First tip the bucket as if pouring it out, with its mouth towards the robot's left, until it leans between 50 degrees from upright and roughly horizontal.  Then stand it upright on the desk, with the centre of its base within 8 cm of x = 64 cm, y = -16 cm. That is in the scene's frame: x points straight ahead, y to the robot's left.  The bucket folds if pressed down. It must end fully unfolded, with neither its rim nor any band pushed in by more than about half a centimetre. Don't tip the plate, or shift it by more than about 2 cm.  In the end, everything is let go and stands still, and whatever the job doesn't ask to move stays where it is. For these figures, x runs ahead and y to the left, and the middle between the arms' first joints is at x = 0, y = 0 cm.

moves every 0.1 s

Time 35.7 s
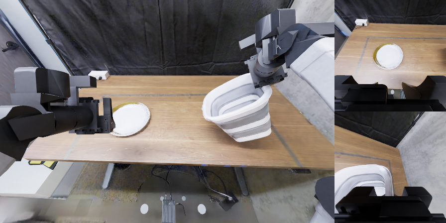C547 R589568341550562561583446487020 L445584311501569572600499498074

R497454500510486477490
R498449500513486477490
R499448501515488476490
R499450503515489475490
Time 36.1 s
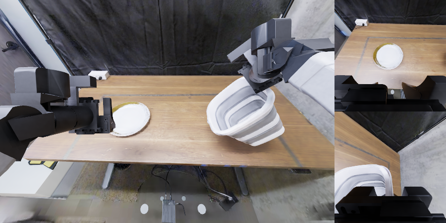C547 R588568340549556567572431504020 L445584311501569572600499498074

R500455504515492477490
R500459504515495479490
R502458503516498485490
R502456501516501490490
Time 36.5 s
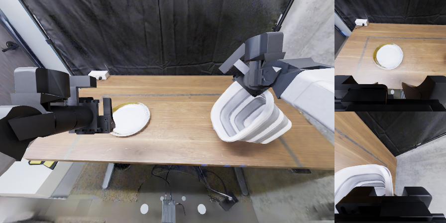C547 R588569341550549572560421512020 L445584311501569572600499498074

R503453498517502494490
R502453496517503495490
R502456495516503496490
R502459494514503496490
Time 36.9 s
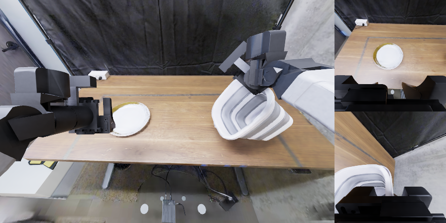C547 R588567342550546573559420510020 L445584311501569572600499498074

R502461494514504497490
R501462494513504497490
R501462494513504497490
R501462494513504497490
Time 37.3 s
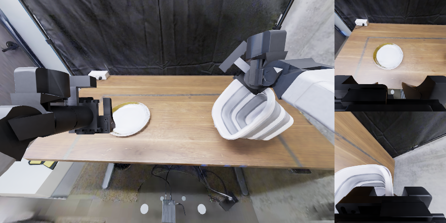C547 R588566342550546573558419510020 L445584311501569572600499498074

R501462494513503497490
R501462494513503497490
R501464495513503498490
R502467496512503498490
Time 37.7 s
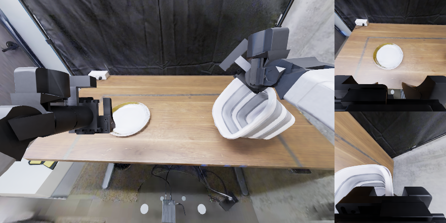C547 R588564342551544574558419508020 L445584311501569572600499498074

R502470497511503498490
R502471497511503498490
R502471497511503498490
R502472497511503498490
R501472497511502498490
R501472497511502498490
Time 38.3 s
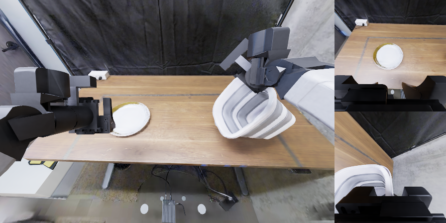C547 R588564342551543574558419508020 L445584311501569572600499498074

R501473497511502498490
R501473497510502498490
R501474496510502498490
R501474496510502498490
R501474496510502498490
R501472496510503503490
R501471496510503507490
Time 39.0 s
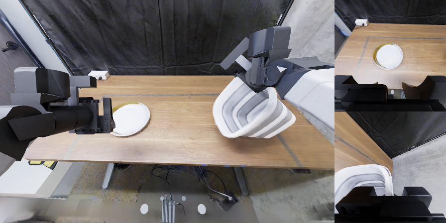C547 R588563342551543574558419507020 L445584311501569572600499498074

R501471496511504515490
R500471498511505522490
R499481500511506527490
R500495502508507528490
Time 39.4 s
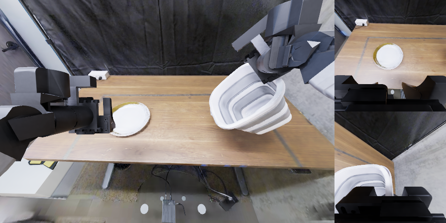C547 R587555340547544576570428498020 L445584311501569572600499498074

R498513505505507529490
R495524508503508530490
R492527515504508530490
R490523522507509531490
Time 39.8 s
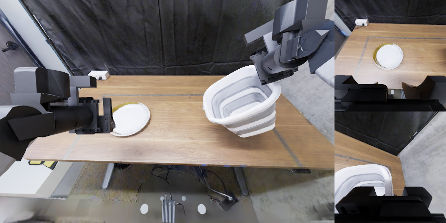C547 R588562340541556572586450490020 L445584311501569572600499498074

R488520532510509531490
R486518539513510531490
R485519543514510531490
R484519545515510532490
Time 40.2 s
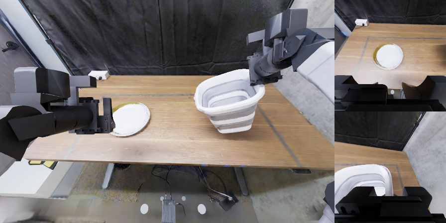C547 R586572348534563570594472480020 L445584311501569572600499498074

R483518548516510531490
R483514551519511531490
R486503545519509525490
R486500547520508522490
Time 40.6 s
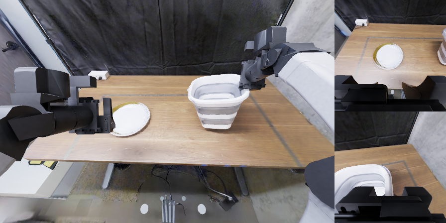C547 R583582355528567569595491470020 L445584311502569572600499498074

R486501550520508520490
R486506554520508520490
R487511552518507518490
R488509545516505515490
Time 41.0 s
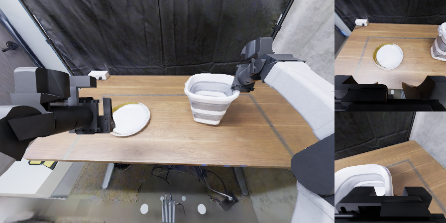C547 R580591365525566571593506463020 L445584311502569572600499498074

R489502539516504512490
R491504530513503509490
R492506524512502508490
R493508520510501508490
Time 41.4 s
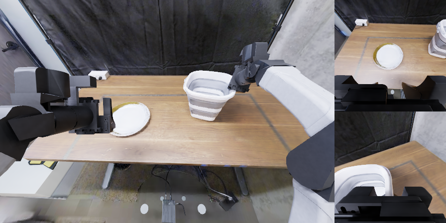C547 R579593370524562575591512461020 L445584311502569572600499498074

R493509517509501507490
R493508512507500506490
R494509510505500505490
R495509506504500504490
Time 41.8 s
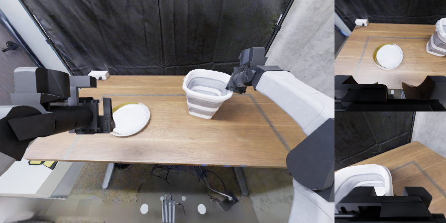C547 R579595373523559577591516461020 L445584311502569572600499498074

R496511504503500503490
R496511503502500503490
R496509502501500503490
R496510503501500503490
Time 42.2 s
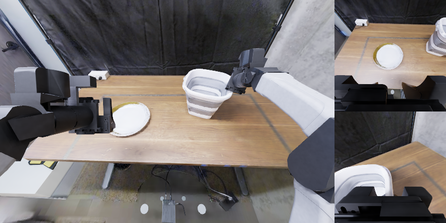C547 R579596373523558578591517461020 L445584311502569572600499498074

R496510503501500503490
R496510502501500503490
R496510502501500503490
R496510502500500503490
R496510502500500503490
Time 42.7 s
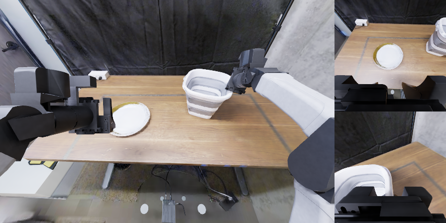C547 R579596373523557579591517461020 L445584311502569572600499498074

R496510502500500503490
R496510502500500503490
R496510502500500503490
R496510502500500503490
R497510502500500503490
R497509501
R497509500
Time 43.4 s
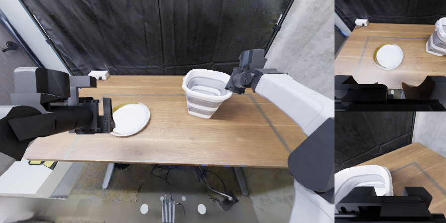C547 R579596374523556580591518462020 L445584311502569572600499498074

R497509499
R497510499498500503490
R497510499498500503490
R497509499
R497509499
R497510499
R497510499
R497509499
R497509499
R497509499
R497509499
R497509499498500503540
R497509499498500502540
R497509499498500502540
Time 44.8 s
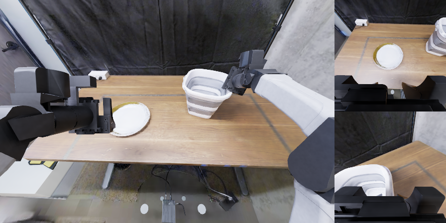C547 R578597374521557579590520461054 L445584311502569572600499498074

R500506499499500500530
R501504500499500499510
R502503500499500498507
R502500500
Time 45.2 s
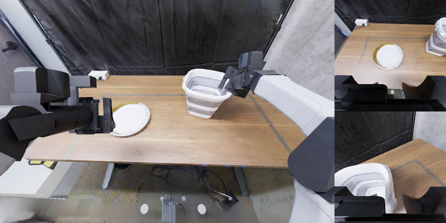C547 R577598374521558579589522461075 L445584311502569572600499498074

R502500500
R502500500
R503491496499499497500
R503482492499499497500
R501466479
R499449467
R495436454501499497500
R497440462503500497500
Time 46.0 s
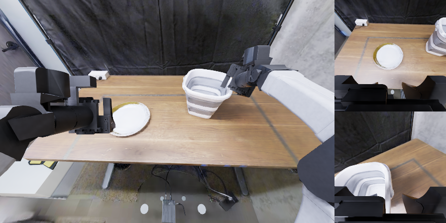C547 R577590367521559578589521460075 L445584311502569572600499498074

R495445457502500497500
R490458453
R485469442496500497500
R489478453496500497500
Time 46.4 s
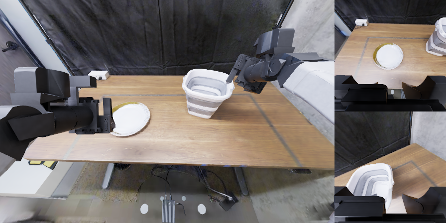C547 R573577355518557580590523463075 L445584311502569572600499498074

R496482469497501497500
R504488484498502497500
R506496488497503496500
R506496489498503496500
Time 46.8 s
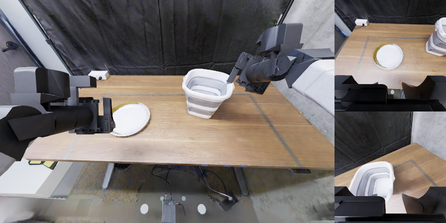C547 R571574352518557580590523464075 L445584311502569572600499498074

R506495491498503496500
R506495491498503496500
R506494491498502496500
R506494491498502496500
R506494491499502496500
R506493491499502496500
R506493492499502496500
R506493492499502496500
R506493492499502496500
R506493492499502496500
R506493492499502496500
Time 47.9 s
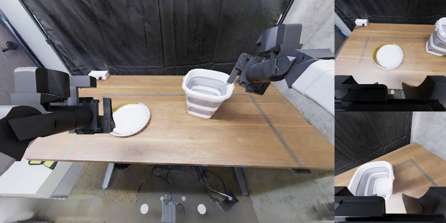C547 R571575351518558579590522463075 L445584311502569572600499498074

R505493492499502496500
R504492493500501497500
R502491495
R501489497
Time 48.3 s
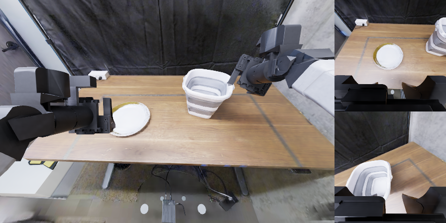C547 R573576350521559578590520461075 L445584311502569572600499498074

R501490497
R500490497
R500490497
R501490497
R501490497
R501490497
R500490497
R500490497
R500491498
R500493498
R500494499
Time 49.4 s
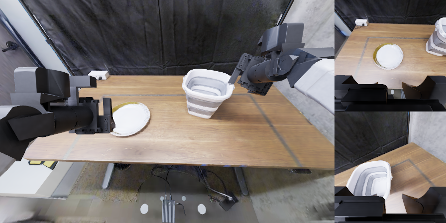C547 R573575350521559578590520461075 L445584311502569572600499498074

R500494499
R500494499
R500494499
R500494499
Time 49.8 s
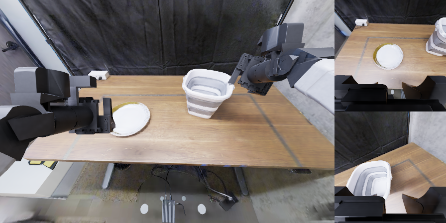C547 R573575350521559578590520461075 L445584311502569572600499498074

done
